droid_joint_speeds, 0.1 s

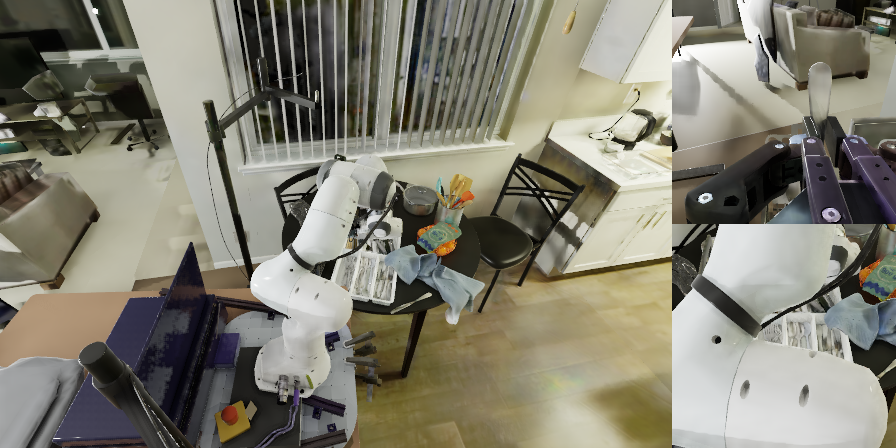R joints 60 51 0 -101 70 93 28, 566 -39 275, 21 96 -19, 98 -22 -2, 12. Camera -489 -61 1211, 76 -4 -65, -5 -100 0

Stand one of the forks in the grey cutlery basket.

[0.08, 0.25, 0.07, 0.15, 0.03, 0.15, -0.08, 1.00]
